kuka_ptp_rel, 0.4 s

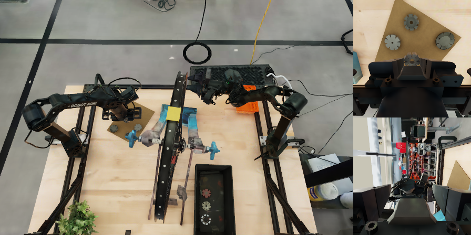R joints -46 104 44 62 -38 -88, 263 -65 213, 15 99 1, 0 1 -100, 66. L joints 36 89 51 -47 -1 -55, 151 237 58, 7 -8 -99, 0 100 -8, 31. Camera -290 -5 1033, 42 0 -91, 0 -100 1

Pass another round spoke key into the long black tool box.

R: GRIP(66.0)
L: PTP_REL {A1 2.30, A2 -11.45, A3 -5.04, A4 19.04, A5 4.34, A6 22.15}
L: GRIP(0.0)
